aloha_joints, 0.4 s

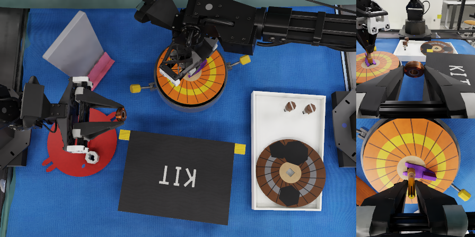R joints -15 23 -8 -2 73 25, 124 -24 139, 3 1 -100, 75 -66 1, 9. L joints 1 -1 75 0 -80 0, 1 126 175, 1 -100 0, -100 -1 0, 26. Camera -141 -7 792, 21 2 -98, 1 -100 -2
[0.011, -0.025, 1.317, -0.003, -1.397, 0.001, 0.38, -0.263, 0.410, -0.137, -0.037, 1.278, 0.435, 0.13]

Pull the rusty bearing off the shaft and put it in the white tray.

[0.011, -0.025, 1.317, -0.003, -1.397, 0.001, 0.00, -0.263, 0.441, -0.112, -0.037, 1.242, 0.441, 0.00]
